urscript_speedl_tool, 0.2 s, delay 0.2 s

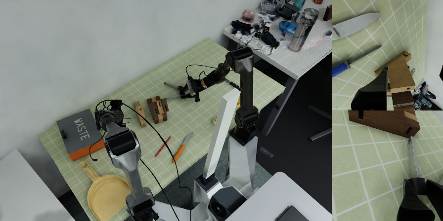R 92 1123 969, -76 65 2, -27 -34 90, 28. L -209 1027 763, 12 74 66, -14 -65 75, 86. Camera 1147, 0 79 61, 100 0 0

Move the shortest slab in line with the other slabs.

speedl(in_tool([0.000, 0.000, 0.000, 0.00, 0.00, 0.00]), a=5) # right
rq_move(213) # right
speedl(in_tool([-0.031, -0.003, 0.018, 0.02, -0.11, -0.05]), a=5) # left
rq_move(34) # left
